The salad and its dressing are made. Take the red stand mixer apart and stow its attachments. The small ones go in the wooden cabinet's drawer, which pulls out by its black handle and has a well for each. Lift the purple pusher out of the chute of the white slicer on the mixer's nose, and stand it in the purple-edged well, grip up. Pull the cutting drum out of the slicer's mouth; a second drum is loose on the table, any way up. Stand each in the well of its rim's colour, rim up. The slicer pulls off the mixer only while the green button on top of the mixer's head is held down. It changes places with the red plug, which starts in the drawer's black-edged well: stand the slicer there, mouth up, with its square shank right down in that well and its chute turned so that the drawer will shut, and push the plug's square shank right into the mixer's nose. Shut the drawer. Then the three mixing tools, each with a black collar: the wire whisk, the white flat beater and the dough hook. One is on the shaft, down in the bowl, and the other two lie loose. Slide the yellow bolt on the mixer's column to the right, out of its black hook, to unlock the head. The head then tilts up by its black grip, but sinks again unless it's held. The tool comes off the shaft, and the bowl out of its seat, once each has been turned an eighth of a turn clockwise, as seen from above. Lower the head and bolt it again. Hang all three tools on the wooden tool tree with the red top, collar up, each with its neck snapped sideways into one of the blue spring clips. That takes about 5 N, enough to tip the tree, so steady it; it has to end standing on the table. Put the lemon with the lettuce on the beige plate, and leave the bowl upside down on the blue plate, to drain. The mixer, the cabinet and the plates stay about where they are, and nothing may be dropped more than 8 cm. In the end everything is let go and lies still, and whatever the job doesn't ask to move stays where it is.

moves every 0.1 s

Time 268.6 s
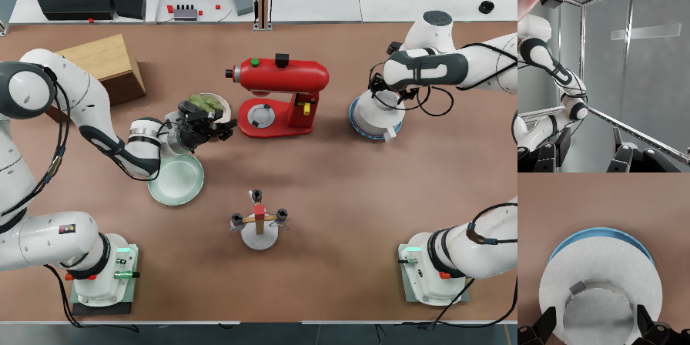C570 R609735406502600500594498467088e624601309 L477680359574433495433426505050e370625342

R499503499
R499504499
R500504498
R500504497
R500504497
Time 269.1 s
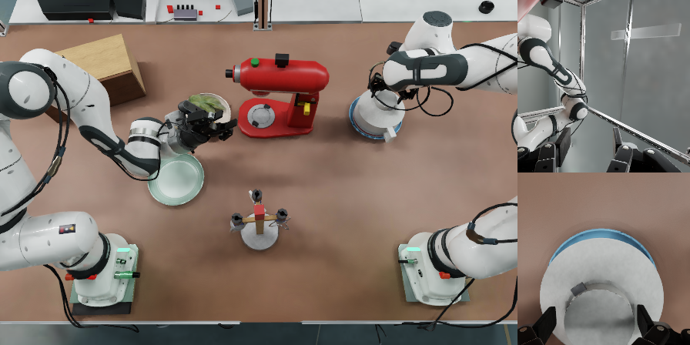C570 R609735406502600500595498468088e624601309 L477680359574433495433426505050e370625342

R500503498
R500489498
R499475499
R499459499
R499445499
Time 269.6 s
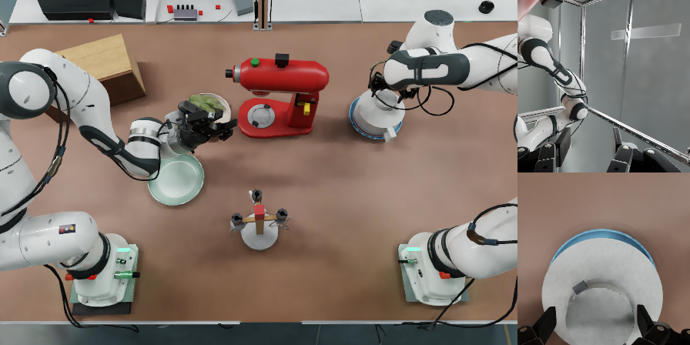C570 R609732406501600501595499468088e625601307 L477680359574433495433426505050e370625342

R500440497
R502441496
R504450495
R506460496
R506473496
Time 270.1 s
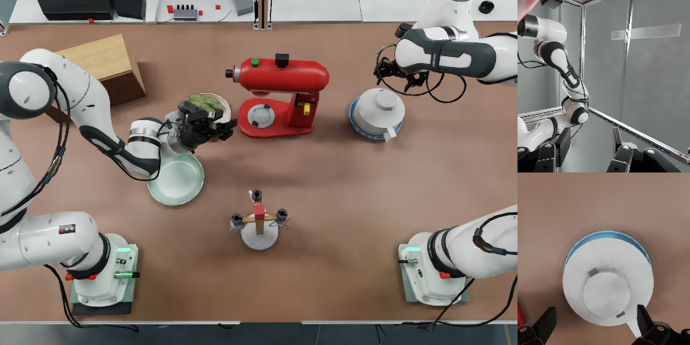C570 R608716406498600501595502469088e628597300 L477680359574433495433426505050e370625342

R506482497
R506488497499501497500
R506489497499501497500
R506489497499501497500
R506489497499501497500
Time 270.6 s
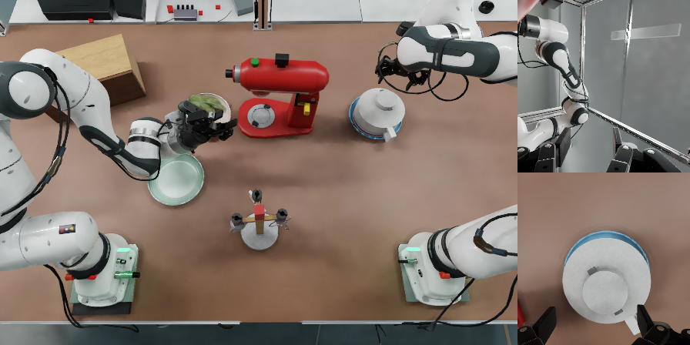C570 R608715406499600501595501469088e629597299 L477680359574433495433426505050e370625342

R504490497
R502492498
R501495498
R500498499
hold
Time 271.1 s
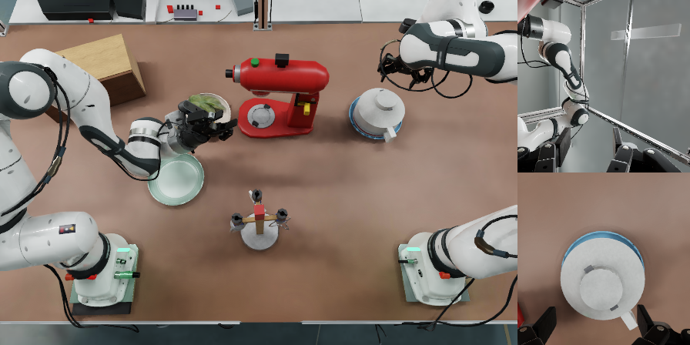C570 R609712406501600500595499468088e629597297 L477680359574433495433426505050e370625342

R499502500
R499502500
R499502500
R499502500
R499502500
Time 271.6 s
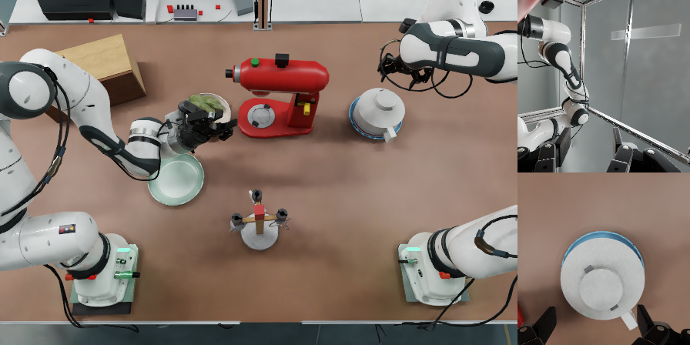C570 R609712406501600500595499468088e629597297 L477680359574433495433426505050e370625342

R499502500
R499502500
R499502500
R499502500
R499502500
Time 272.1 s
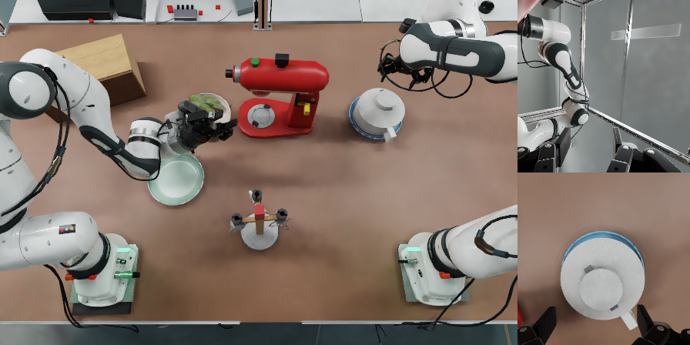C570 R609712406501600500595499468088e629597297 L477680359574433495433426505050e370625342

R499502500
R499502500
R500502500
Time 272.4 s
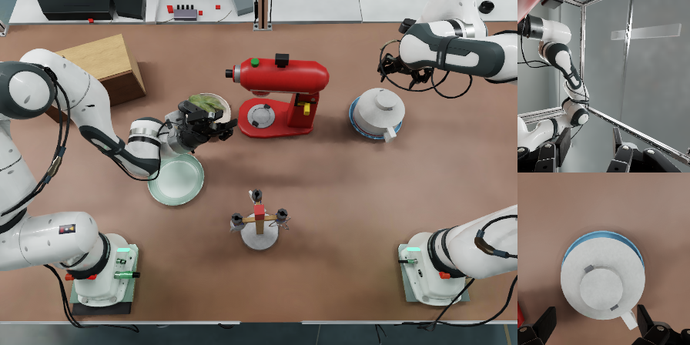C570 R609712406501600500595499468088e629597297 L477680359574433495433426505050e370625342

hold
hold
hold
hold
hold
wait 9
done
